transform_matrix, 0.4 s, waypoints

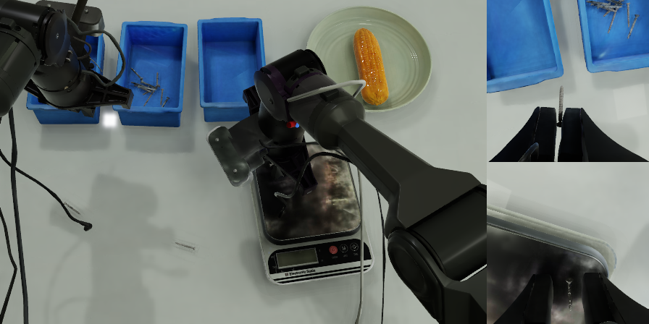R 368 -88 50, 1 0 -100, 89 45 0, 18. L 426 166 110, 17 -6 -98, -24 -97 1, 3. Camera -1 -2 856, 42 -5 -91, -3 -100 4
right matrix: -0.449 0.894 0.005 0.368 0.894 0.449 -0.001 -0.088 -0.003 0.004 -1.000 0.050; gripper: 0.018
left matrix: 0.955 -0.244 0.170 0.426 -0.238 -0.970 -0.055 0.166 0.178 0.012 -0.984 0.110; gripper: 0.003

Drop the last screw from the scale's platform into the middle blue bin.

right matrix: -0.448 0.894 -0.002 0.369 0.894 0.448 -0.001 -0.089 0.000 -0.002 -1.000 0.033; gripper: 0.003
left matrix: 0.943 -0.023 0.331 0.499 0.028 -0.989 -0.147 0.086 0.331 0.148 -0.932 0.109; gripper: 0.000
